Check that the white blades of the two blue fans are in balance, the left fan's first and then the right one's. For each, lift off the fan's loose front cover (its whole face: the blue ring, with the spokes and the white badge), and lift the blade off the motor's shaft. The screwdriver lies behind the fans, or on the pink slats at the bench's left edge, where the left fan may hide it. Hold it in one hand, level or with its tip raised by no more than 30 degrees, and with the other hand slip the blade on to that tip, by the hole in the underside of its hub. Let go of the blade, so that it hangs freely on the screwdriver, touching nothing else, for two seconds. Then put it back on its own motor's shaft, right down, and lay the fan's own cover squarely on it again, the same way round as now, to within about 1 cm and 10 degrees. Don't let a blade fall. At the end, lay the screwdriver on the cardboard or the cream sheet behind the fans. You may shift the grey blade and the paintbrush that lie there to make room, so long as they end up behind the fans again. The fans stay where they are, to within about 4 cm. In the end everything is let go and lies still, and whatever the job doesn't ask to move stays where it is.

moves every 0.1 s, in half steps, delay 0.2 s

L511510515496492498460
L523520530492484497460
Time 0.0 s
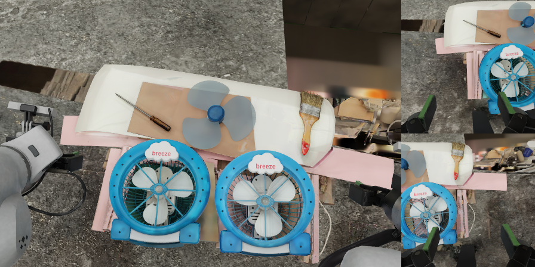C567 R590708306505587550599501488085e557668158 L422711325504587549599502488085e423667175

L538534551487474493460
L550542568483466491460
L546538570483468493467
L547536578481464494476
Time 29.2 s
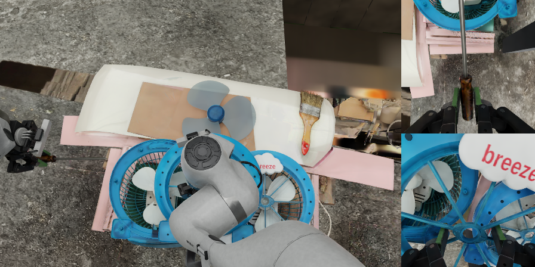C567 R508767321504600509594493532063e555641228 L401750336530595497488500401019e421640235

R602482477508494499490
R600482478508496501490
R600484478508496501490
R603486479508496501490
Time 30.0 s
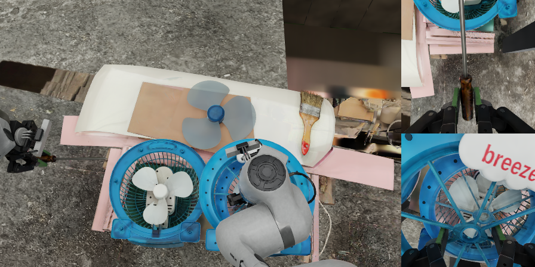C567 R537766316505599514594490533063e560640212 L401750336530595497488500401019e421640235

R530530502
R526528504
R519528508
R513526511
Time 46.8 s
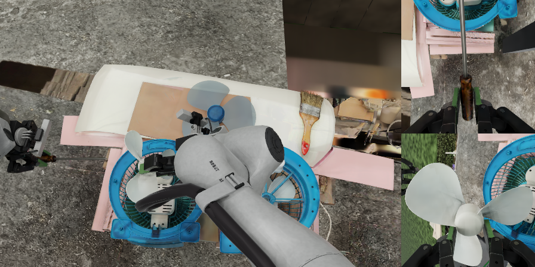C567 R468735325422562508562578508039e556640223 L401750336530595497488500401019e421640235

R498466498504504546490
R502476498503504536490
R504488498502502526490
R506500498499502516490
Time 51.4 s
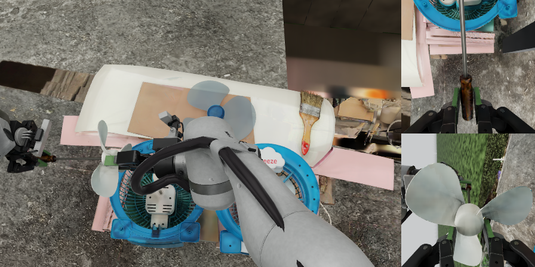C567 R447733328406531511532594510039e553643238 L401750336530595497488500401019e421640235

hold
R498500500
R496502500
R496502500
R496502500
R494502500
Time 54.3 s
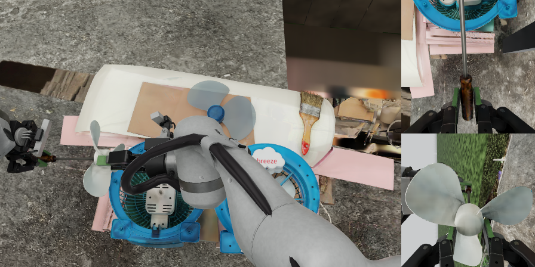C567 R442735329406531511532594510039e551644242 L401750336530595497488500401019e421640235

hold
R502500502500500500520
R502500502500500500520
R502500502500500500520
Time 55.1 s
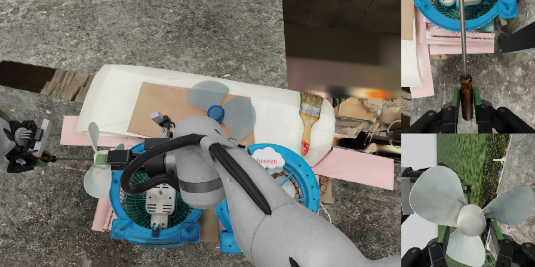C567 R442735329406531511532594510059e551644242 L401750336530595497488500401019e421640235

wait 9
R512496497
R522492494
R524492494
R529490490
R531488483
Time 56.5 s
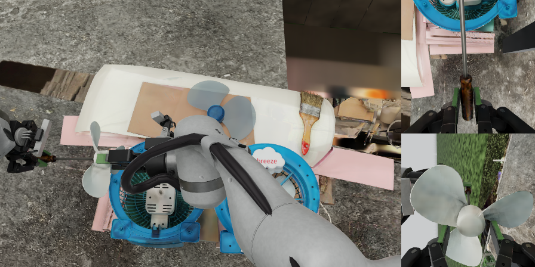C567 R443735330406531512532594510059e551644242 L401750336530595497488500401019e421640235

R534486479
R534484475
R534484475
R534484473
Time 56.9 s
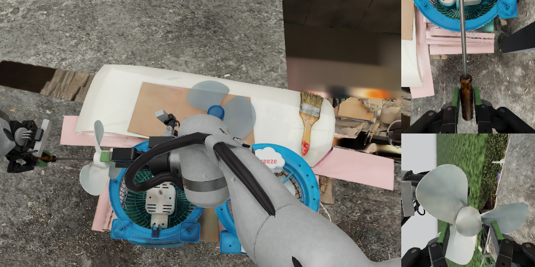C567 R445735331406531513532594510059e552644241 L401750336530595497488500401019e421640235

R532486475
R528486476498494500500
R524488476498494500500
R520490476498494500500
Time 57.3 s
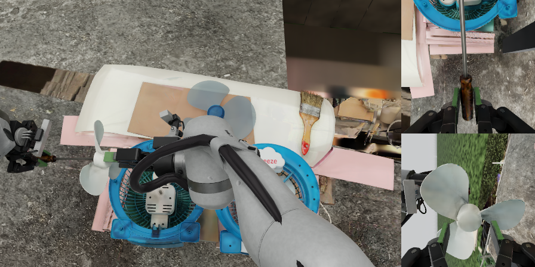C567 R447734330406531514532594510059e552643239 L401750336530595497488500401019e421640235

R518492476498494500500
R516492479498494500500
R516492479
R515492483
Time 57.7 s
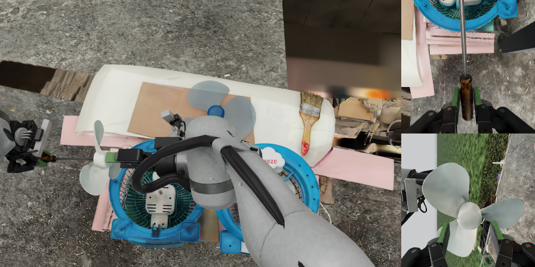C567 R448733329406531513532594511059e553643238 L401750336530595497488500401019e421640235

R511494487
R505496492
R500498496
hold
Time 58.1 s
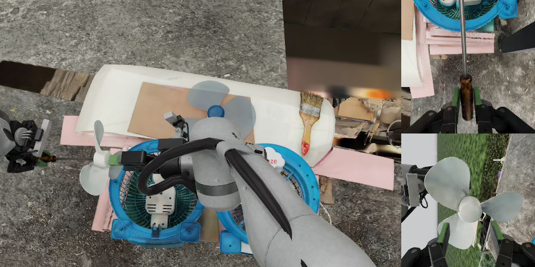C567 R450732327405531511532594511059e554642236 L401750336530595497488500401019e421640235

R496502500
R496504502
R496504504
R496504504
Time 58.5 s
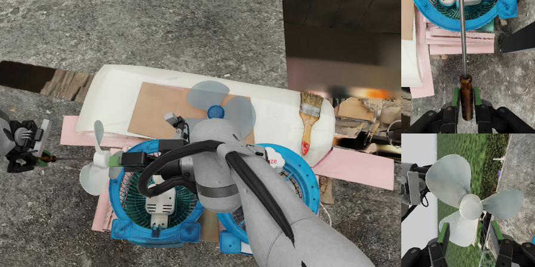C567 R450732327405531511532594511059e554642235 L401750336530595497488500401019e421640235

R498504504
R496504504
R498504504
R496504504
R496502504
R496500504
R498500504
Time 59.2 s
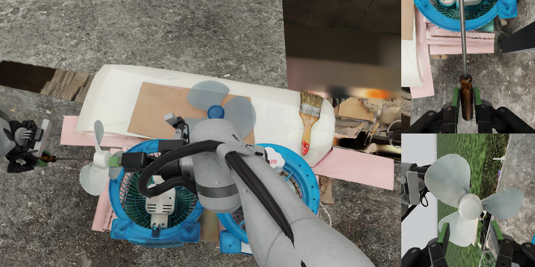C567 R450733327405531511532594511059e554642235 L401750336530595497488500401019e421640235

R499498506
R498498504
R498498504
hold
hold
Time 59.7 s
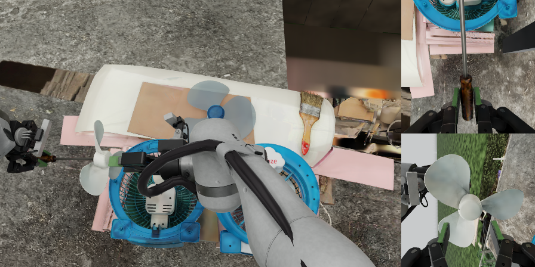C567 R450732327405531511532594511059e554642236 L401750336530595497488500401019e421640235

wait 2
R494502499492504501500
R490502497482506499500
R480504496470512500500
R473504494460514501500
R468506497466514501500
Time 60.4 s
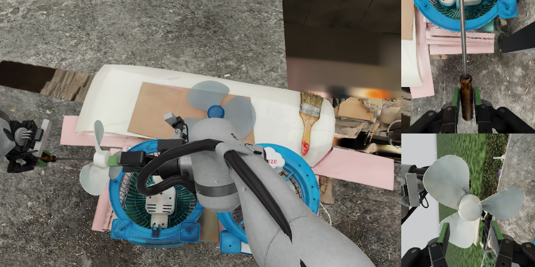C567 R449733327405531510532595506059e553642236 L401750336530595497488500401019e421640235

R466508499472510500500
R472506500482508499500
R474506502488506501500
R476506504492506501500
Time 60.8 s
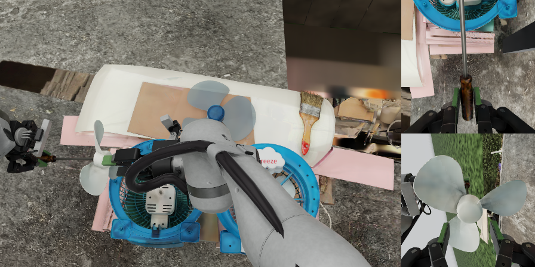C567 R445734326406532510532594490059e552643237 L401750336530595497488500401019e421640235

R476506506496504500500
R482506503
R485504507
R487504509
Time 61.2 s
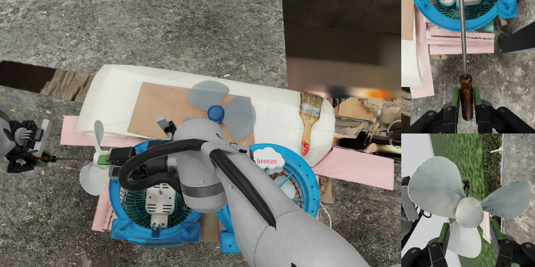C567 R443734327406532510531594488059e552643239 L401750336530595497488500401019e421640235

R489504509
R489504507
R490504505
R492502503
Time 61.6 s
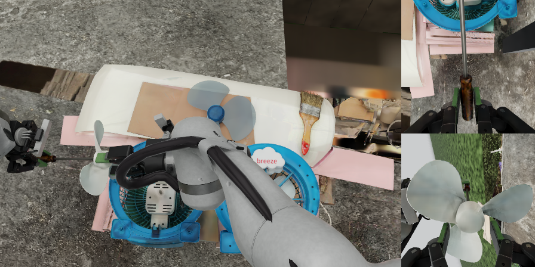C567 R442735328406532510531594488059e551644241 L401750336530595497488500401019e421640235

R494502500
R494502499
R496502498
R496500498
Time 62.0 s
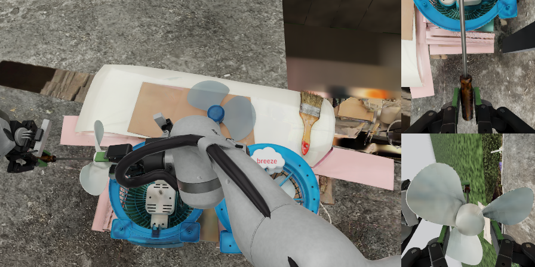C567 R441735329406532510531594488059e551644242 L401750336530595497488500401019e421640235

hold
hold
hold
hold
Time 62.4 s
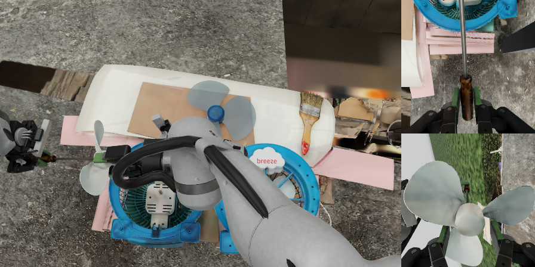C567 R440735328406533511531594487059e551644242 L401750336530595497488500401019e421640235

hold
hold
R500500498498500500460
R500500498498500500460
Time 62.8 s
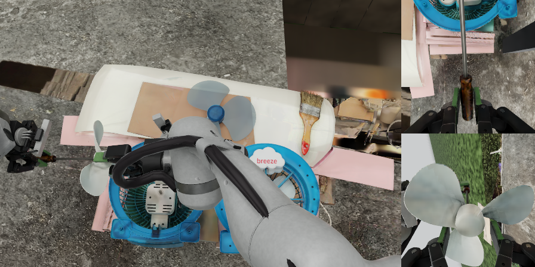C567 R441735329406533511531594487059e551644242 L401750336530595497488500401019e421640235

R500498498498500500460
R500500498500500500460
R500500498500500500461
R500500498500500500461
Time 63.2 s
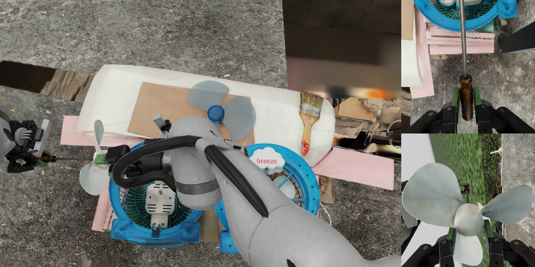C567 R441735328406533511531594487039e551644242 L401750336530595497488500401019e421640235

R500500498500500500461
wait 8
R506498498
R512496497
R520492496
R530490496
R548484492
R563476489
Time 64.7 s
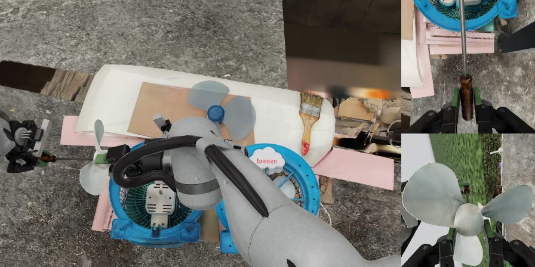C567 R441735329406533512531594486039e551644241 L401750336530595497488500401019e421640235

R587476483501496494490
R605476481503494486490
R603480479503494484490
R592492474504490472490
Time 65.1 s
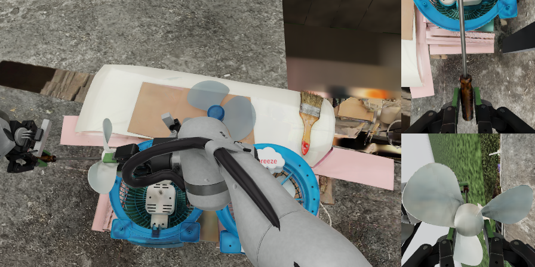C567 R449734329407535512534593487039e553643236 L401750336530595497488500401019e421640235

R578508471503488462490
R566524472504486453490
R558532479506488449490
R555538483507490445490
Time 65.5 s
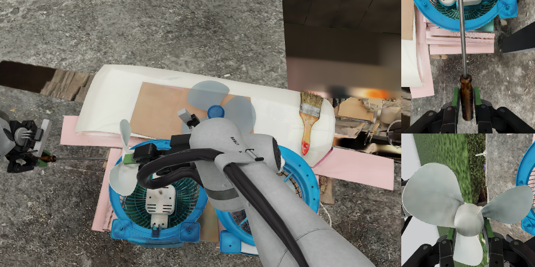C567 R460734327413549509548587491039e556641229 L401750336530595497488500401019e421640235

R551542486507490445490
R549542486507490445490
R549542488507490445490
R548546492507490445490
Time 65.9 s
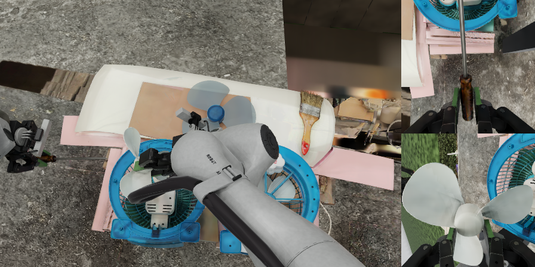C567 R466739325427568506567574496039e556641226 L401750336530595497488500401019e421640235

R546548494507490443490
R540554497505492443490
R532562499505492443490
R516574505502494446490
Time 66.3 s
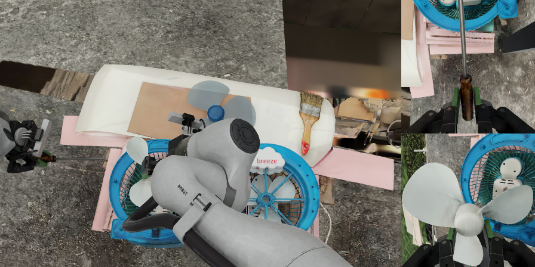C567 R471745323448585505585552502039e555641226 L401750336530595497488500401019e421640235

R503584510500496448490
R495566516497498462490
R490564519495500468490
R492556521496500472490
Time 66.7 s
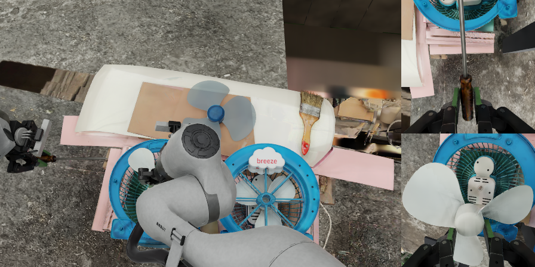C567 R473755321476597506597524506039e552642231 L401750336530595497488500401019e421640235

R496552518496500472490
R495546512494498474490
R497534508494498480490
R499528506495498482490
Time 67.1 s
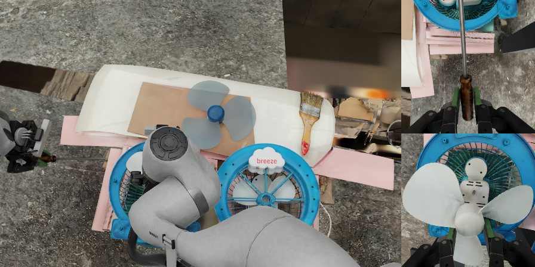C567 R472763323487599506599513505039e550644240 L401750336530595497488500401019e421640235

R502524506495498482490
R505522508495500482490
R507520507497500484490
R507520509497500484490
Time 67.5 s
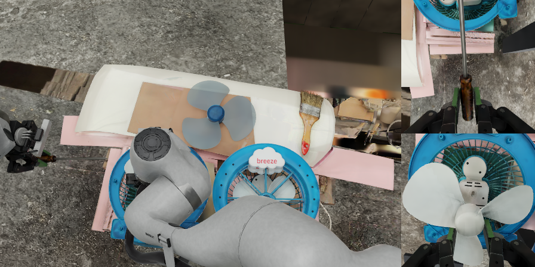C567 R470766322492600505600508505039e549646245 L401750336530595497488500401019e421640235

R509520509497498484490
R511516509497498486490
R511514509497498488490
R513510511497498488490
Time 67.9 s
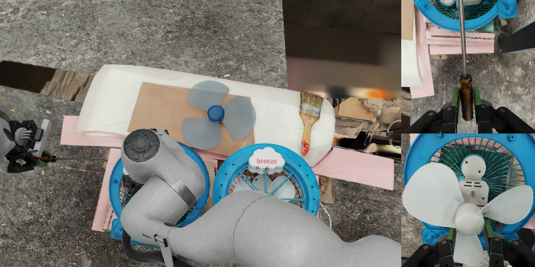C567 R469769322497600504600503505039e547647248 L401750336530595497488500401019e421640235

R515508511497500490490
R517504511499500490490
R517504511499498492490
R517504509499498492490
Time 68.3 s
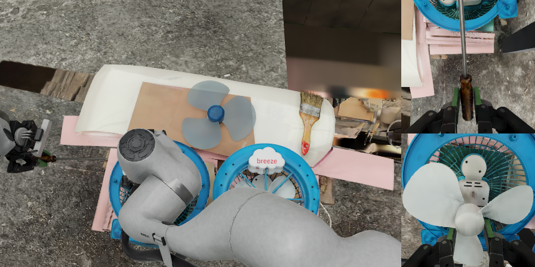C567 R468769322498600504600502505039e547648249 L401750336530595497488500401019e421640235

R517504509499498492490
R515504507498500494490
R508502505
R504502504
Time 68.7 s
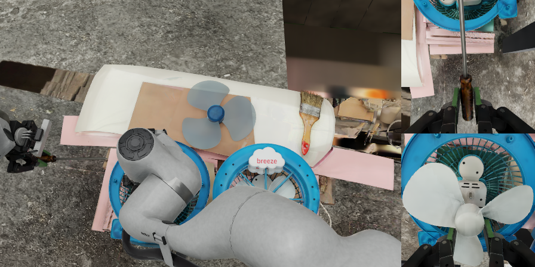C567 R470770323500600504600500505039e547648250 L401750336530595497488500401019e421640235

hold
hold
hold
hold
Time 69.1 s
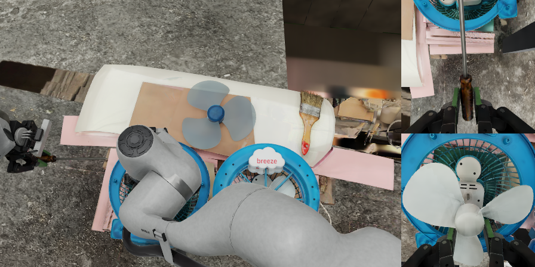C567 R471770324501600503600499505039e547648251 L401750336530595497488500401019e421640235

hold
R500526500500500496490
R500554500497498492490
R500574500497500492490
R496580500
R492570505
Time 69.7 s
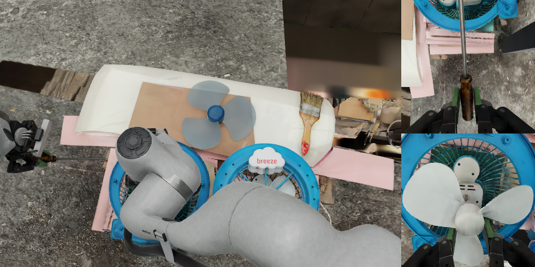C567 R472773324504600503600496506039e546649253 L401750336530595497488500401019e421640235

R489558507
R487544509
R489536507
R488528505
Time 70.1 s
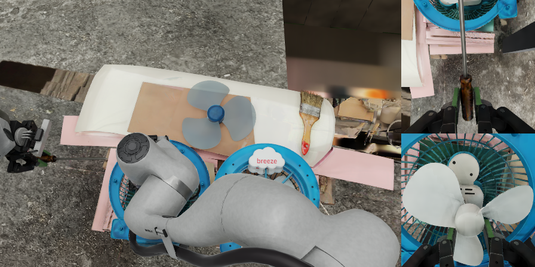C567 R472783323507600500600493505039e544653259 L401750336530595497488500401019e421640235

R488522505
R488516505
R488512505
R490508505
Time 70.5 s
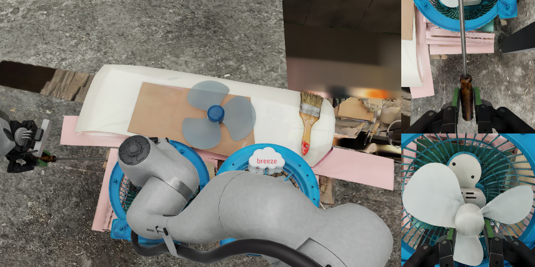C567 R472788324507600500600493505039e543655261 L401750336530595497488500401019e421640235

R490506503
R490504503
R490504503
R490504503
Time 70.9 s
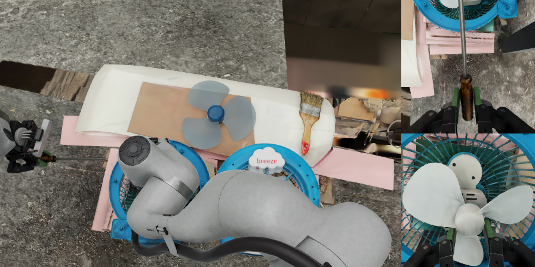C567 R472788324507600500600493505039e543655262 L401750336530595497488500401019e421640235

R492504501
R496502500
hold
hold
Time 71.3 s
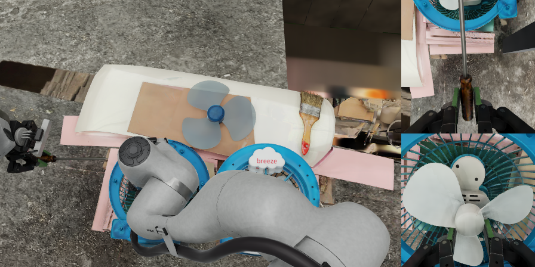C567 R471789324505600501600495505039e542655262 L401750336530595497488500401019e421640235

hold
R504502498
R504504498
R504504498
R502506498
R502506498
